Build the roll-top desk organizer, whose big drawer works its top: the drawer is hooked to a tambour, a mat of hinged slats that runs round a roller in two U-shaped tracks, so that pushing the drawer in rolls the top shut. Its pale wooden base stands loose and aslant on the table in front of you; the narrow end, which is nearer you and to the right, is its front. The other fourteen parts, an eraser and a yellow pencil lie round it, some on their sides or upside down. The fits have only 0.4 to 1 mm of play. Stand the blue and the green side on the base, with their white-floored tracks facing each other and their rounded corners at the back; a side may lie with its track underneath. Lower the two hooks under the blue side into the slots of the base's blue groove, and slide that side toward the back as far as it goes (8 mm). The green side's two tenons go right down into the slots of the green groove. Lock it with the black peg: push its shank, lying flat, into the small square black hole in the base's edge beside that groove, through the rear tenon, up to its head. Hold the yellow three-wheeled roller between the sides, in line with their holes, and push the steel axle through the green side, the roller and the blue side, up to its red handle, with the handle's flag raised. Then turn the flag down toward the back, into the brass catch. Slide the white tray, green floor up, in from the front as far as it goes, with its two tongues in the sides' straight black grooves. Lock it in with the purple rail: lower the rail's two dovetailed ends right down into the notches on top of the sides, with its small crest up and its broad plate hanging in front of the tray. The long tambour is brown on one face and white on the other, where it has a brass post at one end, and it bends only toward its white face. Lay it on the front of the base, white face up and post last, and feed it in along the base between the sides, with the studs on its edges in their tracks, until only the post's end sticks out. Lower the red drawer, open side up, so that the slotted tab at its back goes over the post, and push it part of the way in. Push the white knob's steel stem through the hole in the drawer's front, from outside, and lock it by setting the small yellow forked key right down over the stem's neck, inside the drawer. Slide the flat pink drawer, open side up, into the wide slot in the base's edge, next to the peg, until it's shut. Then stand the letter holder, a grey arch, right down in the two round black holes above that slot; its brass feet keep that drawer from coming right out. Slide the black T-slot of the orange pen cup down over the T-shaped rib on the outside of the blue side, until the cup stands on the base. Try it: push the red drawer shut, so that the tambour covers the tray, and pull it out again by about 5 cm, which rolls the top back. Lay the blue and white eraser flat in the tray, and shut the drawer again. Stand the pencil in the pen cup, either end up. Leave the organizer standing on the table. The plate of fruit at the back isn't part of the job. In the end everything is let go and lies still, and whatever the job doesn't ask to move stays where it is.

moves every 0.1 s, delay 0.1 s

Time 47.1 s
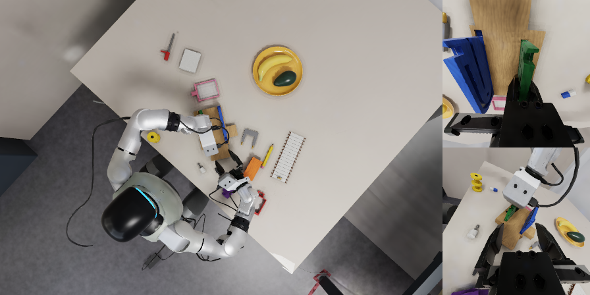C588 R500801256446529579570464561062e506780179 L485822280498600501402499479011e440760283

L500502500
L500502500
L500502500
L500502500
L500500500
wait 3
R500501498498501500495 L500500500500500500514
R500502497495502500495 L500500500500500500509
R499505493491504500494 L500491500500500500506
R498508490487506500500 L499481500
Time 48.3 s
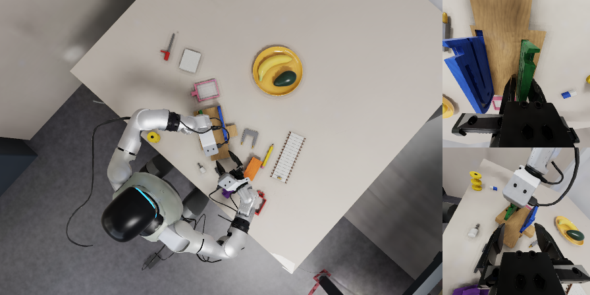C588 R501801255448533579571465561056e506778177 L485822281499600502402499479019e440759283

R497510485483507501494 L500471500
R497512482481508502495 L500467498498499500500
R497512480482508502493 L501463497495496498500
R497512479483508502495 L501460497492493495500
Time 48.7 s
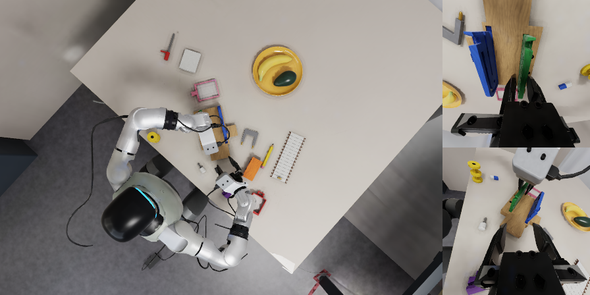C588 R501803251455548575575475561049e506772172 L486813282500600503402501478019e438755283

R497509482486506502500 L501464496491492495500
R497509482486506502500 L502463497490491494510
R497510480485507502500 L504461497489490493510
R498509482487506501500 L504465499490490493506
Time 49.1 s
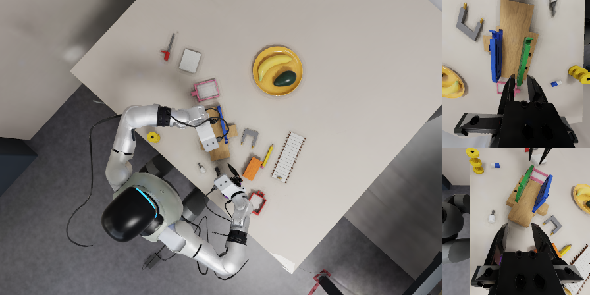C588 R501806244461562568580486558046e506765168 L486799283507600494406505467028e435749284

R497512481485507501500 L505467500489489492512
R497514480483508502500 L506466501487488491511
R497518480480509501500 L507466503486485490517e492488499
R497521483481509501500 L508470502485485490511e493490499
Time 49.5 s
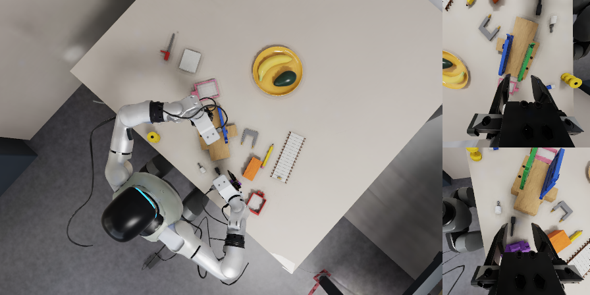C588 R501809239466572560584495554046e505761167 L488789284517597485411508455041e432747284

R497523487483507501500 L507478503485485490517
R496523491486506501500 L507485504485485490511
R497519495491504501500 L508488504485485489506
R497515497495503501500 L508491503485485489500
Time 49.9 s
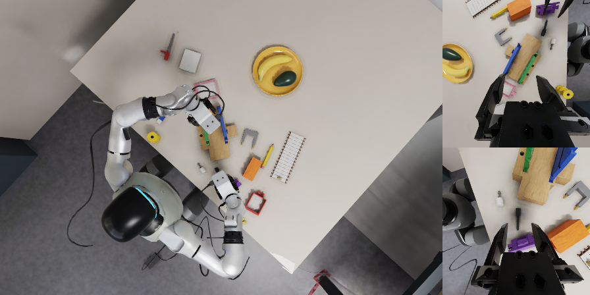C588 R500816236470582550588503548046e506762169 L490782286532591474422510438060e429745284

R499509498 L508496503485485489500
R500506498 L508500503485485489500
R501505498 L508507501485486489500
R501505498 L508510500485486489500
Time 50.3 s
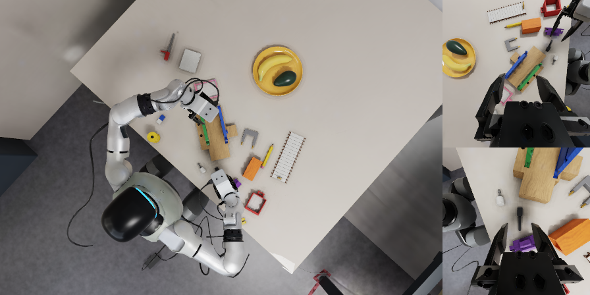C588 R499818236470582548588505546046e507764170 L492783289550581468439506421060e425750286

R501505497 L506511498488489491500
R501504497 L505509497491493492500
R500503498 L504507497494496494500
L504504497495497495500
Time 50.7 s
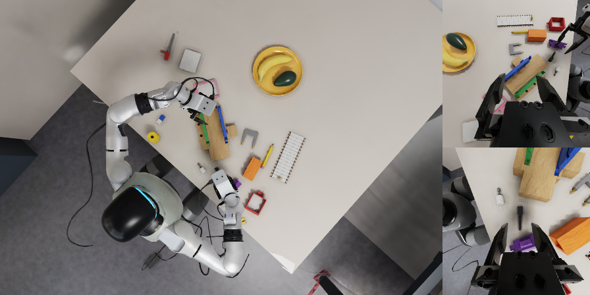C588 R499819235470583548589506546046e507764170 L493789290559573466449502414060e422755287

L503502497496498496500
L502503497496498496500
L502502497497499497500
L502502497497499497500
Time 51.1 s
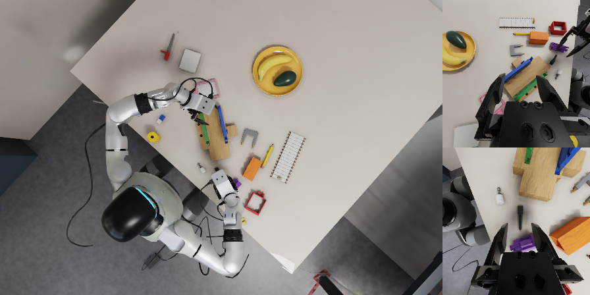C588 R499819235470583548589506546046e507764170 L494792290563570466452500412060e420757287

L502503497497499497500
L502502496497499497500
L502498497
L502495497
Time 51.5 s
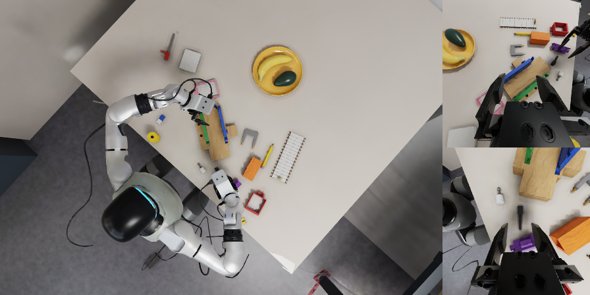C588 R499819235470583548589506546046e507764170 L494793290564569466453500412060e420758287

L501496497
L501496497
L501496497
L500498498
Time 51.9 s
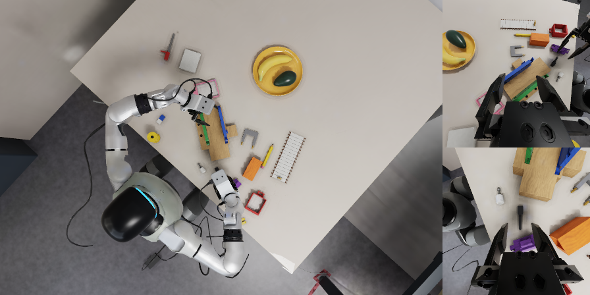C588 R499819235470583548589506546046e507764170 L494793290565568466453500412060e420758287

hold
hold
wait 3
R501496500502501501500 L501497497501503502500
R501491500505502502500 L502493495502505503500
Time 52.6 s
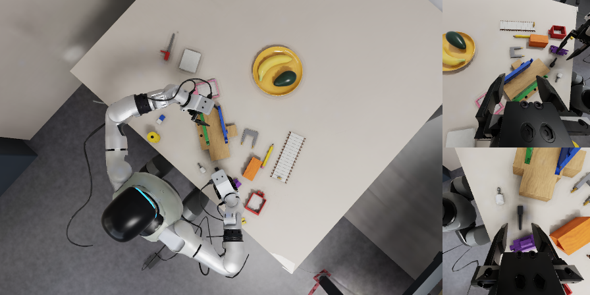C588 R499819235470583548589506546046e506764169 L494792289565567465453500412060e420758287

R503485502510503503507 L503494489503509506493
R504480504513504505507 L502499485504510509493
R505478506517504506508 L502507475505514510492
R508477506518505506505 L501512468505515510500
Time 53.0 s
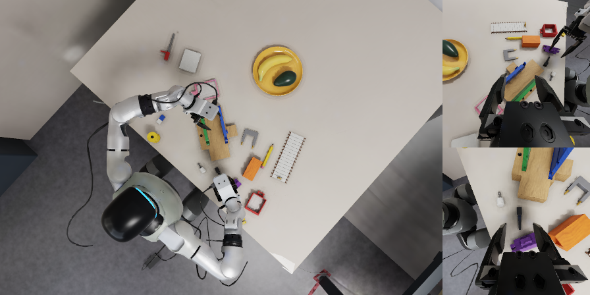C588 R500815234469576557590505543053e504761166 L496789283557571459443499418053e424756287

R506482506514504504500 L499511476504511507500
R507484506513504504505 L498512474504511505500
R507486505513504504500 L498514471504512504500
R508487503514504504500 L499516466505514504500
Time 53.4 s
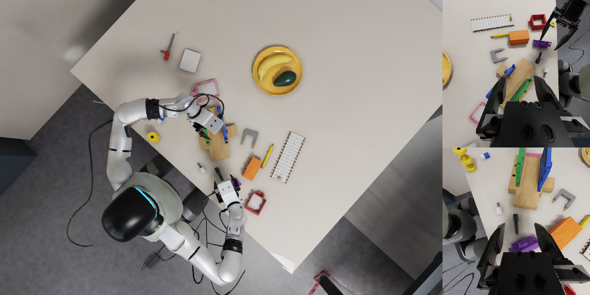C588 R502810235468564570592504538059e502759163 L496793273545576453431496428050e428755286

R509487503514504504500 L499519467505513504500
R509488503514504504500 L498522467504512503500
R509489503514504505500 L498523467504512502500
R508492503514504505500 L498528470503511501500
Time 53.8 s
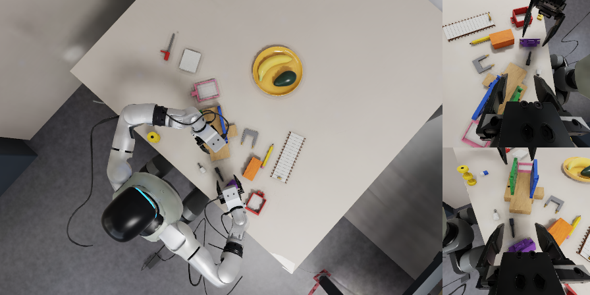C588 R505807235469551580594503534060e501761161 L496799260534578448420496440050e432757285

R508494503514505505500 L499531472503510500500
R508495502513505504500 L500531475503510499500
R506495501509503503500 L500521484503507499500
R505497501507502502500 L500519490503505499500
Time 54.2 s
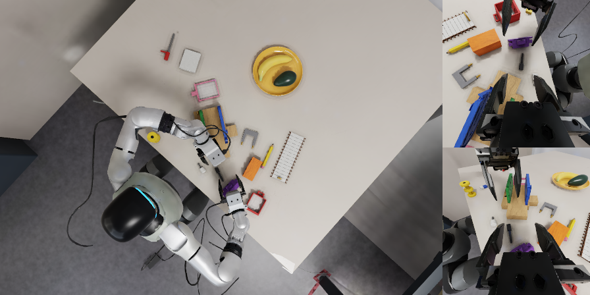C588 R507806236471537588595503530060e500766161 L495808249528579446414496450050e436762284

R505499500507502502500 L500519493503504499500
R504501500507503503500 L500520491502505499500
R504500500506503502500 L501517494502503499500
R503500500505502502500 L501515496502502499500
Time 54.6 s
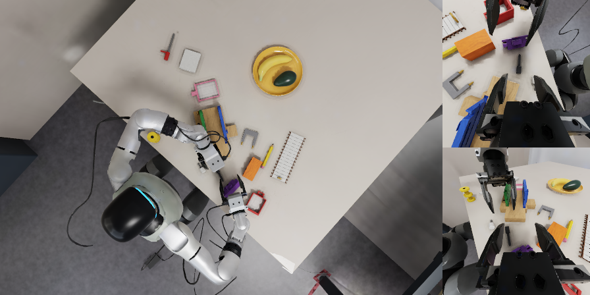C588 R508807236473528592596503527060e499770161 L495814245526579444411498455050e438766283

R503499500503501501500 L501510498
R503500499503501501500 L501509499
R502501499503501502500 L501509499
R502501499504502502500 L500511498
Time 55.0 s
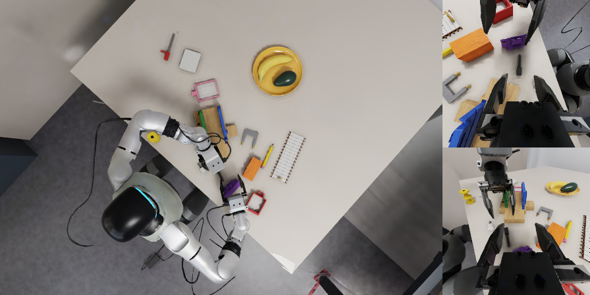C588 R508807236473525593596503527060e499772161 L496816244526579445411498455050e439767282

R503501499504502502500 L500511498
R502502499503501502500 L500508500
R502502500503501502500 L500506501
R502501499 L500504501
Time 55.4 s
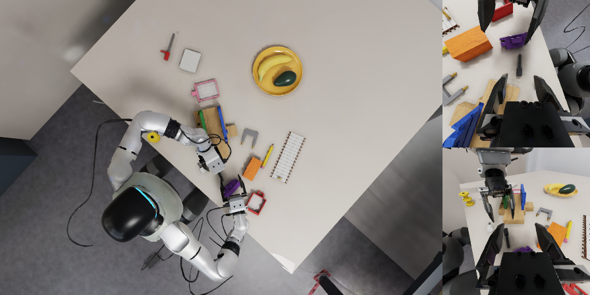C588 R509808236474520594597504525060e498774161 L496819243526579445411498455050e439769282

L500504500
L500503500
L499503501
L499502501
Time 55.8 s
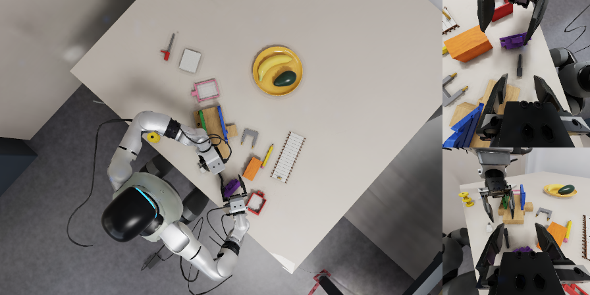C588 R509808236475519595597504525060e498775161 L496819243526579445411499455050e439769282

hold
hold
hold
hold
